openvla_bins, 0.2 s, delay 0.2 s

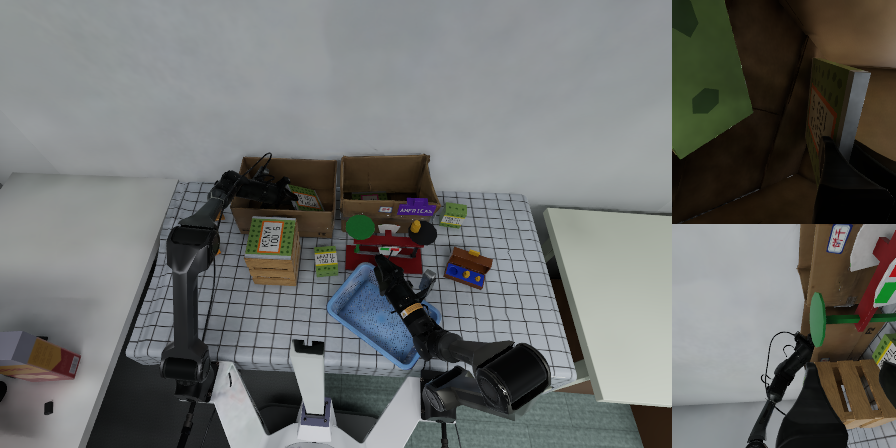R 112 104 930, -45 -72 53, 1 59 81, 51. L -137 -80 1166, 72 13 68, 60 -61 -51, 9. Camera 1026, 2 -54 -84

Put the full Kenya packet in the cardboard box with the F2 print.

128 128 128 128 128 128 130 128 128 128 128 128 128 0
